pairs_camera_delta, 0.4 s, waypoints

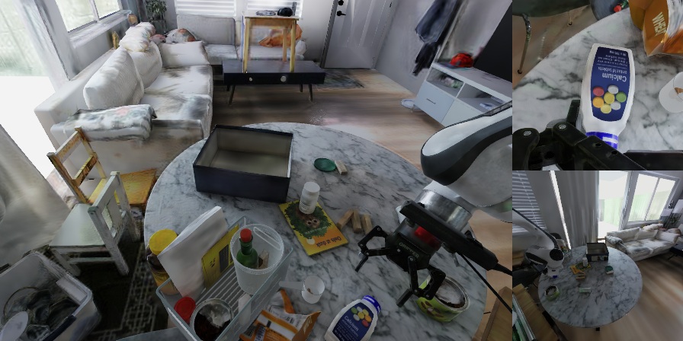R 240 236 496, -58 81 9, -70 -56 45, 88. Camera 591, 5 -78 -63

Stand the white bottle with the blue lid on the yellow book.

position x=-40 y=+91 z=+18 rotation rx=-6.0 ry=+7.2 rz=+0.8 grip=-1
